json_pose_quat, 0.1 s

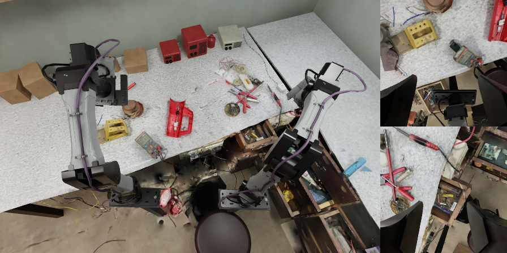R 356 -438 193, 51 -26 -82, -71 -66 -24, 64. L 277 272 300, 47 0 -88, 0 -100 0, 87. Camera -132 -20 913, 46 2 -89, 2 -100 -1
{"right": {"position": [0.356, -0.438, 0.193], "rotation": [0.007, 0.860, -0.412, 0.299], "gripper": 0.064}, "left": {"position": [0.277, 0.272, 0.300], "rotation": [0.001, -0.970, 0.002, -0.245], "gripper": 0.087}}

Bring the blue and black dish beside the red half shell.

{"right": {"position": [0.380, -0.482, 0.183], "rotation": [0.011, 0.785, -0.521, 0.334], "gripper": 0.058}}
